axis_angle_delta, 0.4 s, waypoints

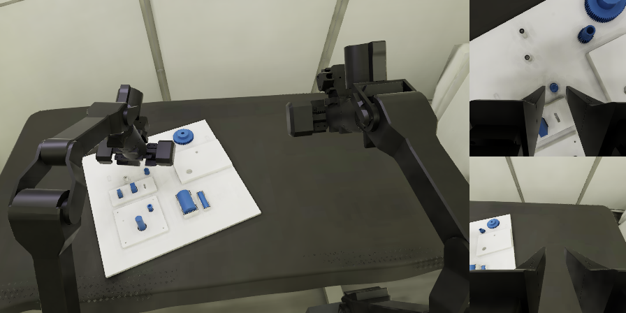R 347 -253 271, 76 -1 -65, -1 -100 0, 24. L 472 154 51, 30 -6 -95, -20 -98 0, 28. Camera -119 0 707, 66 -10 -75, -15 -99 0

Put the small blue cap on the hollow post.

right position: 0.0 0.0 0.0; rotation: 0.05 0.42 -0.91 0.1
left position: 0.1 0.2 -2.5; rotation: 0.80 0.57 -0.16 0.2; gripper: 2.8
